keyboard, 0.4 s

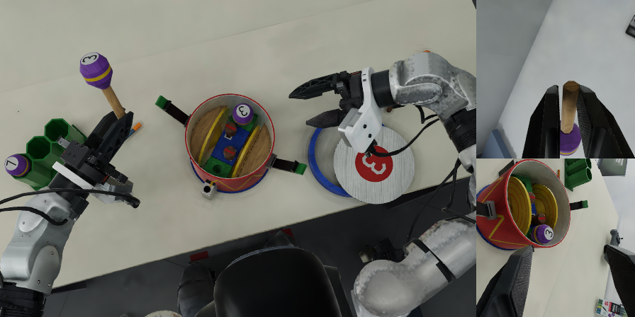R 101 706 236, -85 53 -5, -49 -76 43, 55. L -157 648 203, 53 1 85, -76 46 46, 12. Camera 932, 0 98 22, 100 0 0

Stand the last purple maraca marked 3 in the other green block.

L> d26 f12 s6 k1 e4 j16 x12
